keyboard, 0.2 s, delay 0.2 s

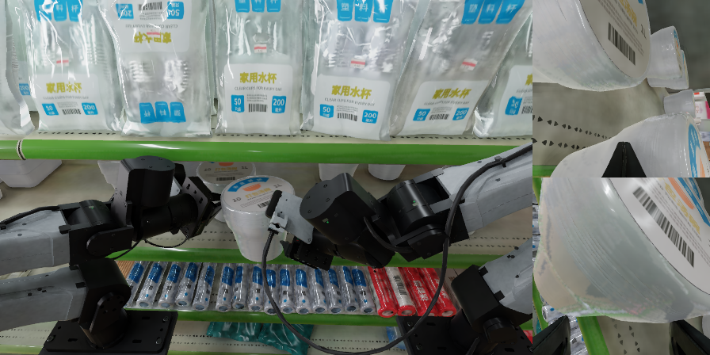R 48 372 374, -49 53 70, 37 -60 71, 62. L -92 372 454, 58 36 73, 45 -89 7, 0. Camera 512, 0 57 82, 100 0 0

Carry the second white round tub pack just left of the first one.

R> d16 f3 w4 q2 l1 L> d16 r1 w3 q2
